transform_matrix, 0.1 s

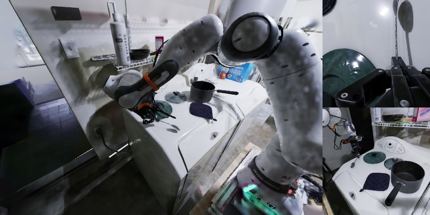R 504 190 38, -25 -60 -76, -51 75 -42, 3. Camera 79 477 499, 65 -49 -58, -59 -81 1
matrix: -0.823 -0.511 -0.248 0.504 -0.283 0.748 -0.600 0.190 0.492 -0.424 -0.761 0.038; gripper: 0.003

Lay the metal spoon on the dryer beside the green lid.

matrix: -0.815 -0.518 -0.259 0.502 -0.281 0.745 -0.605 0.195 0.506 -0.420 -0.753 0.031; gripper: 0.000
